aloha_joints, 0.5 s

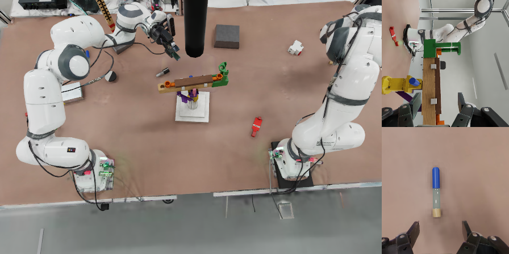R joints -3 33 -29 -112 3 145 76, 531 -878 77, -6 -23 -97, -97 24 0, 69. L joints -6 54 -29 -70 -55 75 30, 435 41 321, -81 -59 1, 1 0 100, 60. Camera -177 11 1164, 29 -1 -96, -6 -100 0
[-0.102, 0.951, -0.510, -1.226, -0.968, 1.317, 0.521, 0.71, -0.050, 0.581, -0.502, -1.956, 0.047, 2.535, 1.331, 0.82]

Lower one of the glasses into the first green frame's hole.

[-0.102, 0.951, -0.510, -1.226, -0.968, 1.317, 0.521, 0.71, -0.046, 0.623, -0.504, -1.912, 0.043, 2.539, 1.348, 0.83]
